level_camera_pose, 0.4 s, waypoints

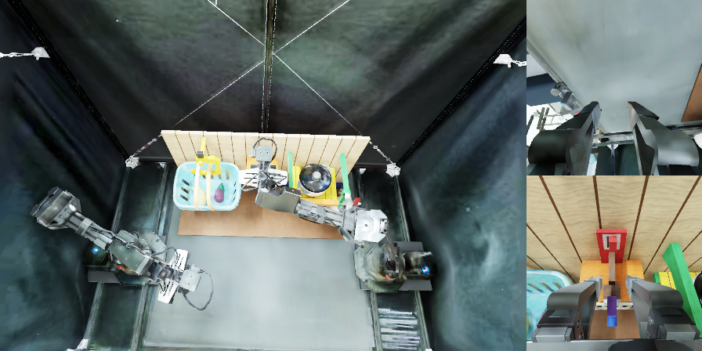R 22 923 485, 3 62 78, 100 -1 -3, 29. L -200 1025 118, 48 87 -12, 27 -1 96, 27. Camera 1228, 2 90 44, 100 -2 0
R506731371503562578600499497029 L450756279548587488527499596027

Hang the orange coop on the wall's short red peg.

R505729370502562579600500497030
